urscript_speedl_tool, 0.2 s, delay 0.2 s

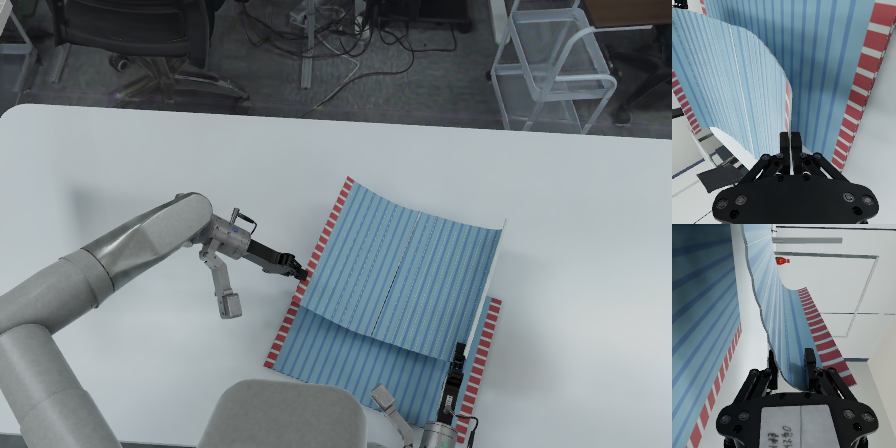R 236 1093 322, 31 0 95, -3 -100 1, 23. L -58 1083 474, 77 62 -14, -59 78 23, 2. Camera 1176, 1 88 48, 100 -1 0

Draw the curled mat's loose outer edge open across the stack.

speedl(in_tool([-0.030, -0.002, -0.004, 0.03, 0.00, 0.01]), a=5) # right
rq_move(208) # right
speedl(in_tool([-0.004, 0.010, -0.009, -0.01, 0.00, 0.00]), a=5) # left
rq_move(255) # left
